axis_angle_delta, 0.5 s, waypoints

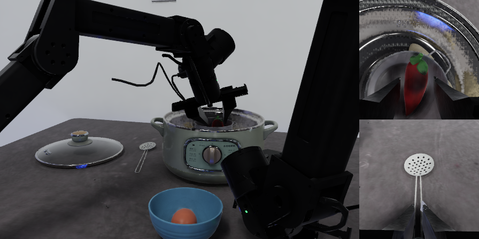R 319 -184 9, 84 -29 -47, -32 -95 0, 9. L 523 -5 120, 58 -13 -81, 15 -95 26, 39. Camera -201 -127 306, 93 27 -24, 28 -96 0

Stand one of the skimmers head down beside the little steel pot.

right position: 0.1 0.8 7.3; rotation: -0.33 0.79 0.52 9.5; gripper: 0.0
left position: -2.0 2.0 5.5; rotation: -0.90 -0.41 -0.17 0.2; gripper: 3.9
